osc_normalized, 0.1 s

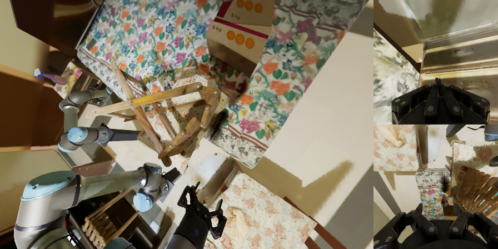R 372 -584 1004, 47 2 -88, 2 100 3, 87. L 232 1215 265, 22 79 -58, -96 27 0, 0. Camera 555 -513 1458, -6 28 -96, 54 -80 -27

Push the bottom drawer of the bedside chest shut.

[0.000, 0.000, 0.000, 0.000, 0.000, 0.000, -0.99, -0.001, -0.009, -0.023, -0.013, 0.004, 0.000, 1.00]
